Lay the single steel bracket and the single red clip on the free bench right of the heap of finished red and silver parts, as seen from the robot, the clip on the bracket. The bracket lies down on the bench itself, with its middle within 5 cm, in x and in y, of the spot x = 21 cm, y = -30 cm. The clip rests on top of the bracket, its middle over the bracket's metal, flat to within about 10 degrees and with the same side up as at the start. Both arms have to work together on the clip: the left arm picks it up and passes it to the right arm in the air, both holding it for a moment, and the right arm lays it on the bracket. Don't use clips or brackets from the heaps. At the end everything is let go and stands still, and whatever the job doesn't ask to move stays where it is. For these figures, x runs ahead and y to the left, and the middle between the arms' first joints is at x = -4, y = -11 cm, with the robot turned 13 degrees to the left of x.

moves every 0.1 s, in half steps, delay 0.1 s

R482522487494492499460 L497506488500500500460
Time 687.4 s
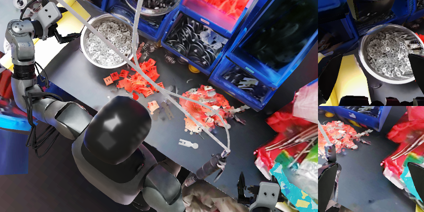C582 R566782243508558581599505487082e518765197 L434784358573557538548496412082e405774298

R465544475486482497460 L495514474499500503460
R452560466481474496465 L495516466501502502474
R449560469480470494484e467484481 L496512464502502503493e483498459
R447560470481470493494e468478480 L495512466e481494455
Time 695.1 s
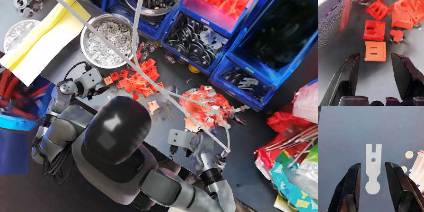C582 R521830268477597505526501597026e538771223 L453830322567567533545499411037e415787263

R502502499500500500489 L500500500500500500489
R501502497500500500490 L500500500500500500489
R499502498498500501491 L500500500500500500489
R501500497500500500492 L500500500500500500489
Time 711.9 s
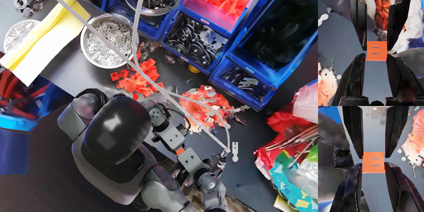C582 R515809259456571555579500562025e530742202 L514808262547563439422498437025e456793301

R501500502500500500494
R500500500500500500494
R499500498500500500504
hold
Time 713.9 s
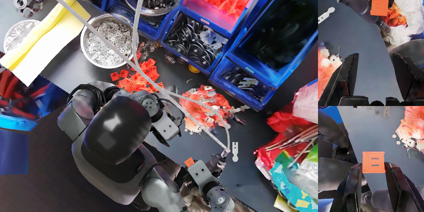C582 R522807250459569559582500557025e523741197 L510805270549564440423500436042e450792306

R565494442503514501500 L462482541497494499500
R550494456503512501500 L472484527
R551502460503514501500 L472484527498496497500
R558510458501518502500 L469486534497494499500
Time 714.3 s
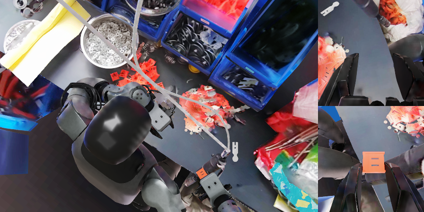C582 R531806242462568562585499553025e521743195 L504803276551563442425499434042e443791308

R572516449500522500500 L463482543499492498500
R552512459498518501500 L476484530
R555522472497518502500 L473486532499496498500
R563530483498518504500 L469486537497494499500
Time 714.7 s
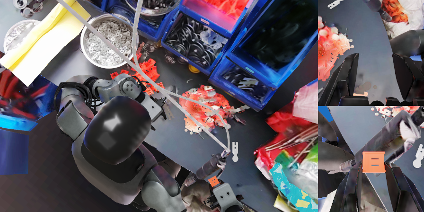C582 R540808237467567566589498546025e522749195 L499800283554563444428499431042e436789309

R578540485498520501500 L460484545497492499500
R553532478493518504500 L474486531499494498500
R544534495493514504500 L476486532499494498500
R546534520495510503500 L471486536499494498500
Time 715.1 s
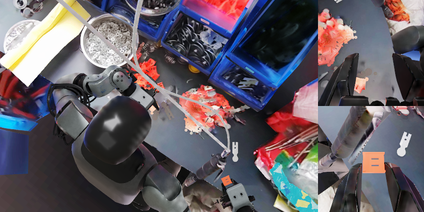C582 R550813237472566570592498539025e525759199 L493798289556562445431499428042e429787308

R557536537496508500500 L463486543497492499500e446472497
R539534513491506504500 L473488536499492498500e455470500
R530532507491504504500 L487492518
R528526510492504503500 L499496506
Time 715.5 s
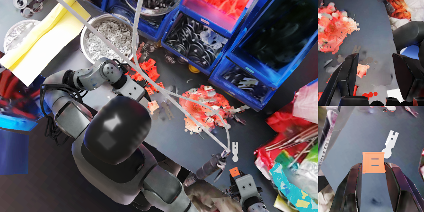C582 R558819244473565571593499536025e530767206 L488796295558562447433499425042e422784308

R529520515493502500500
R521518508494504502500
R518516505496504500500 L497502502e490484506
R517512504 L497502502e488482508
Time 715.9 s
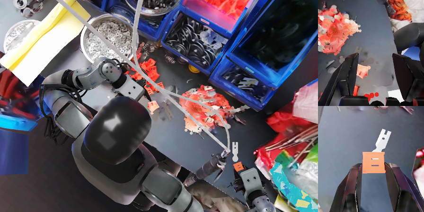C582 R561822248473566570593500536025e533771213 L488796295559561448434500425042e421783308

R515508502
R514506500
R513506501
R514506503
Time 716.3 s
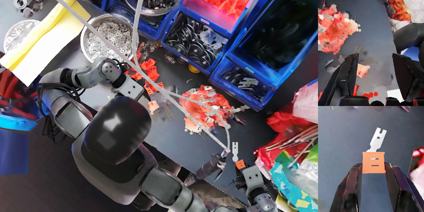C582 R563824250474566570594500535025e535773217 L488796295559561447434499425042e420782309

R512506500
R508504495
R506502491
R506500494
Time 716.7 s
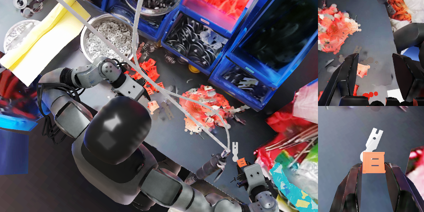C582 R564825251474566570594501534025e536774222 L488796296559561447434499425042e420781309

R505498497
R505498497
R505496497
R505498497
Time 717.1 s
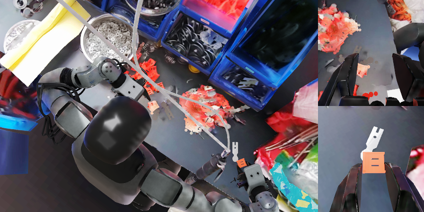C582 R564825250474567570594501535025e537774223 L488796296559561447434499425042e420781309

R503498498
R503498498
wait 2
R495504518
R487508532
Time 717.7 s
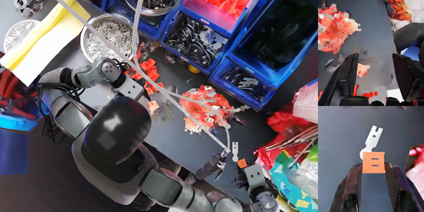C582 R565825250474567569594501534025e537774222 L488796296559561447434499425042e420781309

R485506543
R488502548
R492504536
R493504526
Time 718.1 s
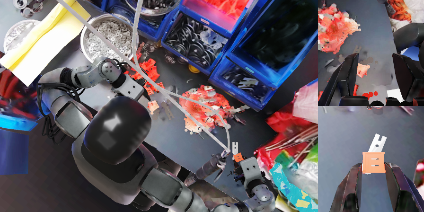C582 R562827255473567569594501535025e534773217 L488796296559561447434499425042e420781309

R496504519
R495504515
R498506511
R498510508
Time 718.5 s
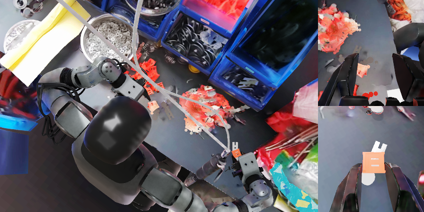C582 R561828258474568569594501535025e534773217 L488796296559561447434499425042e420781309

R499512506
R499514503
R498508501
R498504501
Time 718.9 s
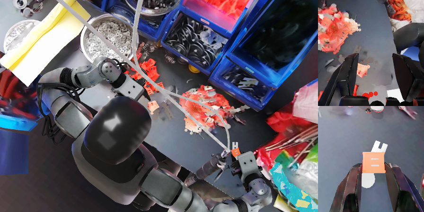C582 R561829259474568569594501534025e534774218 L488796296559561447434499425042e420781309

hold
R498500504
R498500504
hold
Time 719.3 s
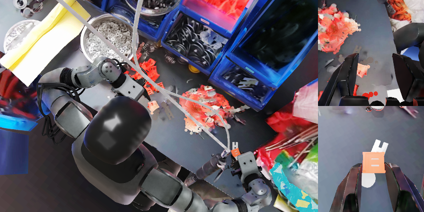C582 R561830259474568569594501534025e534775218 L488796296559561447434499425042e420781309

hold
hold
hold
hold
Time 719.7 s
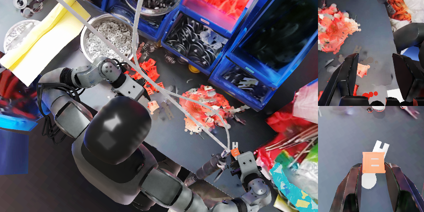C582 R560830259474567569594501535025e534775218 L488796296559561447434499425042e420781309

hold
R500500500500500500514
R500500500498500501512
R500500500498500501508
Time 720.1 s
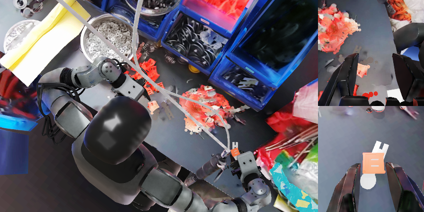C582 R561830259474567569594501535028e534775218 L488796296559561447434499425042e420781309

hold
hold
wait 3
R503488491
R508476483
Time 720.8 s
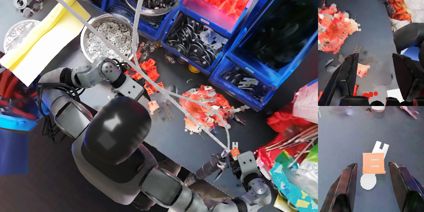C582 R560830259474568569594501534036e534774217 L488796296559561447434499425042e420781309

R514448455502508499500
R523426436504518500500
R524414423507522500500
R530406431512524500500
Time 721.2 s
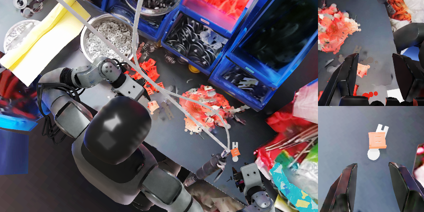C582 R562822247477571567596503529036e533768210 L488796296559561447434499425042e420781309

R523434459511516498500
R517460494509508496500
R510484508508502497500
R507492503
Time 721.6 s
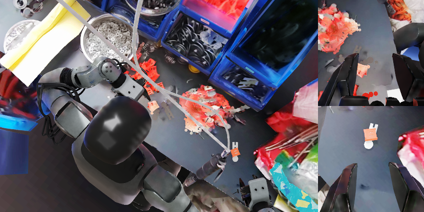C582 R565813240483569571598502522036e531762205 L488796296559561447434499425042e420781309

R506494498
R503496498
R503496501
hold
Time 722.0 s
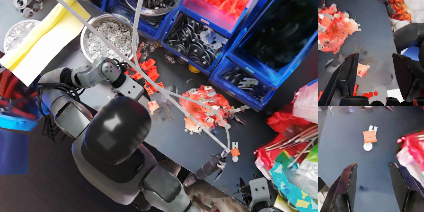C582 R565812241483568571598501522036e531762205 L488796296559561447434499425042e420781309

hold
hold
hold
hold
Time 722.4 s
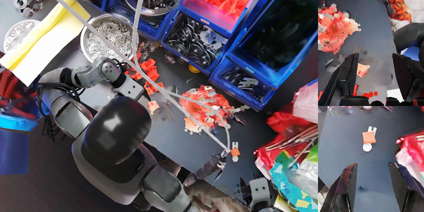C582 R566812241483567572598501522036e531762205 L488796296559561447434499425042e420781309

hold
hold
hold
hold
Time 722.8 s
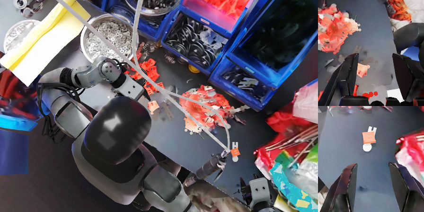C582 R566812241483567572598501522036e531762205 L488796296559561447434499425042e420781309

hold
hold
hold
hold
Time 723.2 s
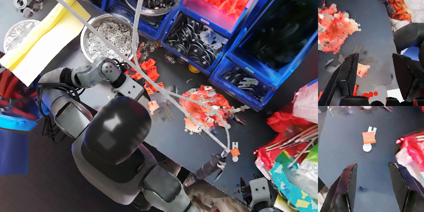C582 R566812241483567572598501522036e531762205 L488796296559561447434499425042e420781309

done
